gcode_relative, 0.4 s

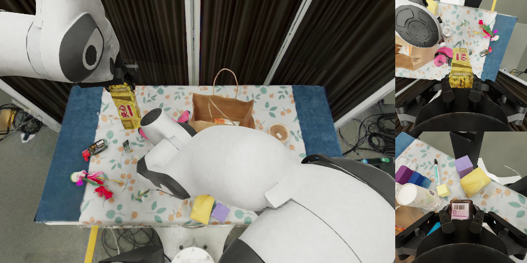R 353 -17 63, -29 -35 -89, -59 80 -11, 58. L 542 189 355, 5 4 -100, -12 99 3, 49. Camera 181 -35 883, 39 1 -92, 0 -100 -1

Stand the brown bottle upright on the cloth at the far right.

T1 G91 G1 X0.2 Y-0.4 Z0.0 A0.0 B0.0 C0.0 S35.9
T2 G91 G1 X0.0 Y0.0 Z0.0 A0.0 B0.0 C0.0 S48.6
